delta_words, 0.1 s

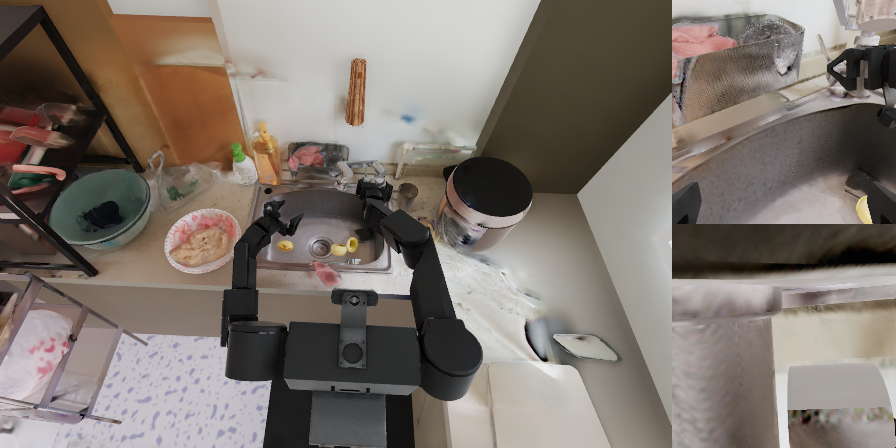R 169 1110 928, 11 30 95, -99 -9 15, 89. L -143 1049 748, 62 15 77, 78 1 -63, 87. Camera 1170, 1 84 55, 100 -1 0

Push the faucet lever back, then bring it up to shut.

R left 1 up 2 near 5 ccw 4 tipleft 5 close 5 L up 2 away 1 tipaway 0 open 1
